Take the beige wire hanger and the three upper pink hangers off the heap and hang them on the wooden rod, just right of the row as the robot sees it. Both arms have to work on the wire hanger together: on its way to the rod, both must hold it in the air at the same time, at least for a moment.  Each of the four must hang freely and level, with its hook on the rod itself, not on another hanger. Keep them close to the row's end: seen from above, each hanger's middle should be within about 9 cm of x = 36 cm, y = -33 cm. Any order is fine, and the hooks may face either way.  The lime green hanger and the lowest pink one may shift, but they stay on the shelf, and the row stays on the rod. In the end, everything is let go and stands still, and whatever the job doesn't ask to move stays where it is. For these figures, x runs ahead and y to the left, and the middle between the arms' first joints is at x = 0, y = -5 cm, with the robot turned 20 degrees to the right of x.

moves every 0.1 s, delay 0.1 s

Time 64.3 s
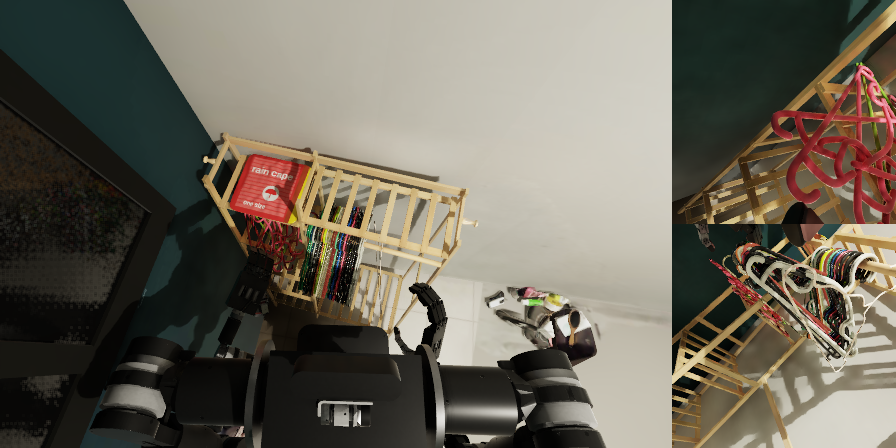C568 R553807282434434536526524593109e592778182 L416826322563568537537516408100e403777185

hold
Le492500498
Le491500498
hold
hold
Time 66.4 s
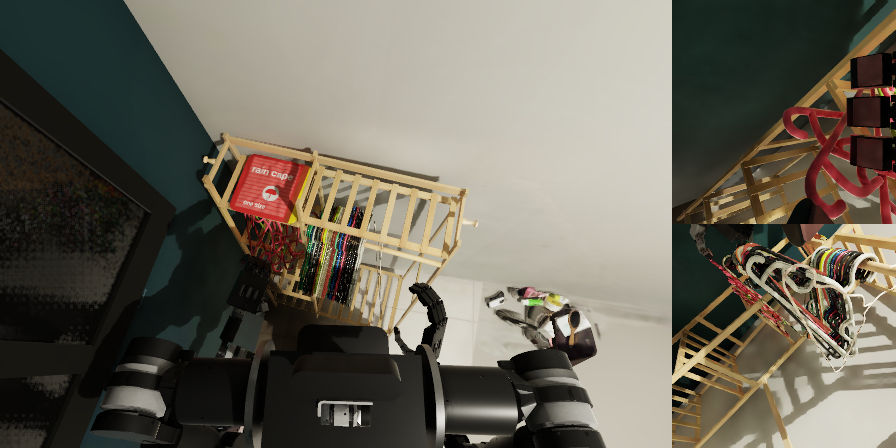C568 R553807282434434536526524593109e592778182 L414834325561569539538517409061e398780189

L500505501
L499502501500500500491e492501500
L499500501500500500491e490500499
L501500501500500500492
L500500501500500500490
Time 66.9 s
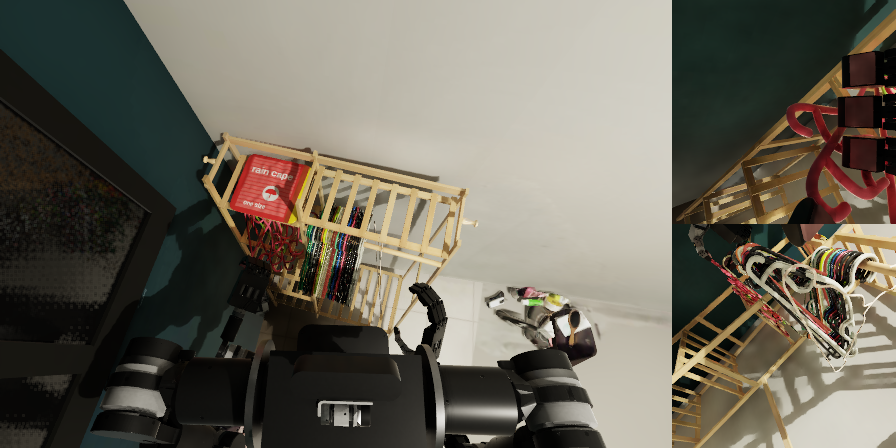C568 R553807282434434536526524593109e592778182 L414835325561569539538517409042e397781190

L500500501500500500496
L500500501500500500495
L500500501500500500496
Le493500500
Le492500500
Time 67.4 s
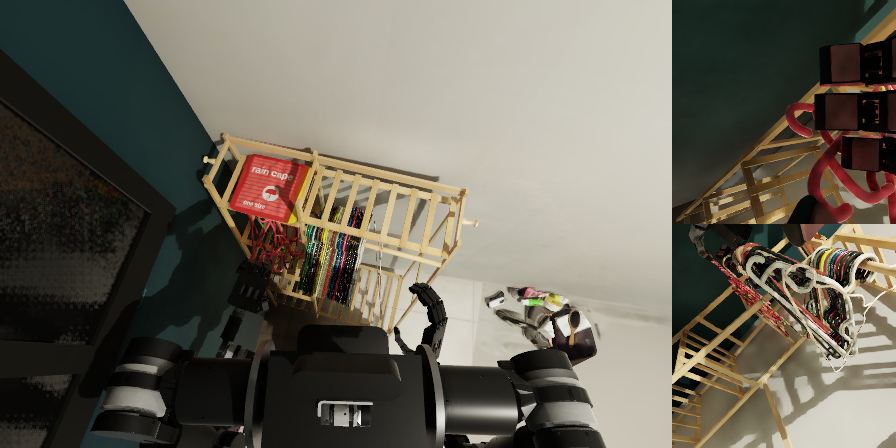C568 R553807282434434536526524593109e592778182 L414835326561569539538517409031e396781190

hold
L499494499501500501500
L499488498503500501500
L499486497503500501500
L499486496503500501500
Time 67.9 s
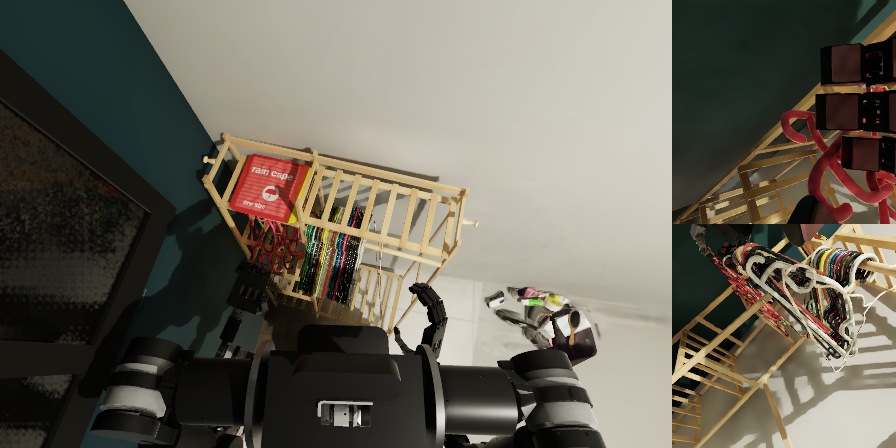C568 R553807282434434536526524593109e592778182 L413832325561568541538520410031e395780189

L500493497
hold
hold
hold
hold
